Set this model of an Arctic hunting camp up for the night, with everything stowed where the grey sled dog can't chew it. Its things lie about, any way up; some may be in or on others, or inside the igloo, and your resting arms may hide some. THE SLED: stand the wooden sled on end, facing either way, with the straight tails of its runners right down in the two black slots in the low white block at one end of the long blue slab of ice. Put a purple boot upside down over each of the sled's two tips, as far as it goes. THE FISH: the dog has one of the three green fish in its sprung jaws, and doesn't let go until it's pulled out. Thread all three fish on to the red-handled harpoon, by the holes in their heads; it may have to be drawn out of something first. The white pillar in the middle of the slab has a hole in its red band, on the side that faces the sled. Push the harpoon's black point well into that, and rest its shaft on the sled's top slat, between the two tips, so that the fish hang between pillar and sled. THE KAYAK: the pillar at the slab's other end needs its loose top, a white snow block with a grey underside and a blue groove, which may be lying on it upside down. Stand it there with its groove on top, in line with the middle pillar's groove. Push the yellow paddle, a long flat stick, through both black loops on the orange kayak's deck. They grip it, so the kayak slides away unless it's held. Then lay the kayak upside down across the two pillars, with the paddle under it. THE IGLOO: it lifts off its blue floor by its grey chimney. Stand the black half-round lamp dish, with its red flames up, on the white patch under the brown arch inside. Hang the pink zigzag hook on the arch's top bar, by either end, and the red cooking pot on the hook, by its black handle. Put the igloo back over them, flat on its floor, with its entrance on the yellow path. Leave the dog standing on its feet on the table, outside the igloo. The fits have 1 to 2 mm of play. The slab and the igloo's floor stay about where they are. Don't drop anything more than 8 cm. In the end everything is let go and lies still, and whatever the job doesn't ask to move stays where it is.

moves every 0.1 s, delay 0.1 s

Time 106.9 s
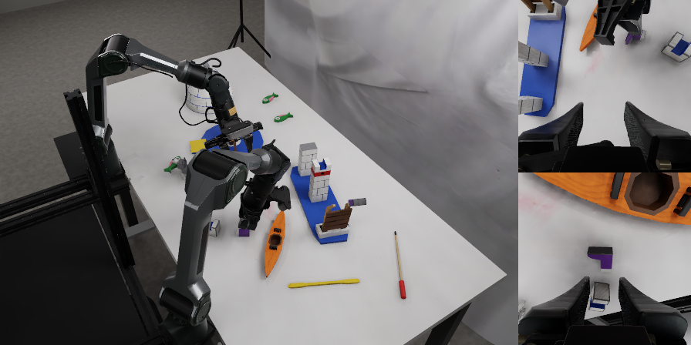C543 R486739459464593502499502400035 L486720498529590468408518466049

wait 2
R498510500
R496520500
R495525500
R494527500
R495521501
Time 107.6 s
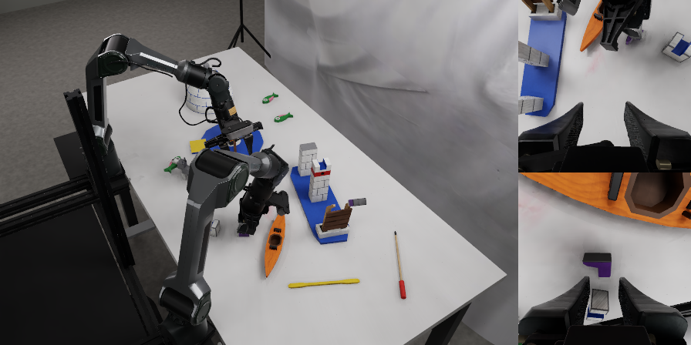C543 R485745458465593500500500400035 L486720498529590468408518466049

R496515502
R497508502
R497504502
R497503501
R497502501
